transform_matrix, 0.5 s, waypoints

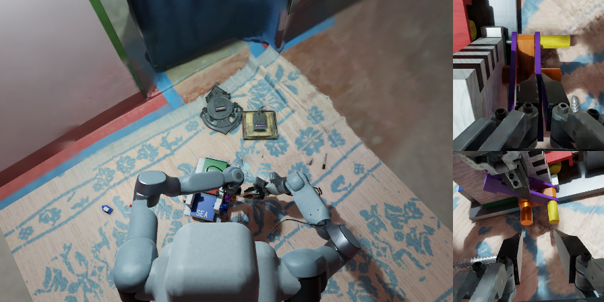R 358 -115 84, -4 75 -66, 93 -21 -30, 32. L 358 -44 71, -3 1 -100, -23 -97 0, 5. Camera 48 -24 1555, 35 0 -94, 0 -100 0
right matrix: 0.364 0.931 -0.038 0.358 0.627 -0.215 0.748 -0.115 0.688 -0.296 -0.662 0.084; gripper: 0.032
left matrix: 0.974 -0.226 -0.033 0.358 -0.226 -0.974 0.007 -0.044 -0.034 0.000 -0.999 0.071; gripper: 0.005

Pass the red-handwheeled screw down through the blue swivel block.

right matrix: 0.315 0.925 -0.212 0.188 0.688 -0.069 0.722 -0.145 0.653 -0.374 -0.658 0.130; gripper: 0.033
left matrix: 0.974 -0.225 -0.034 0.358 -0.225 -0.974 0.007 -0.044 -0.035 0.001 -0.999 0.071; gripper: 0.000
